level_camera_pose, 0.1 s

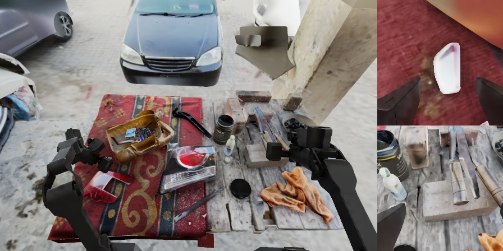R 377 585 411, 2 66 75, 100 1 -4, 86. L -393 821 479, 19 92 35, 89 0 -47, 48. Camera 851, 2 75 66, 100 -3 0
R594646353502566575600501496086 L402705370519592535589500453048

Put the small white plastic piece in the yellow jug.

L402706370518592534589500454047
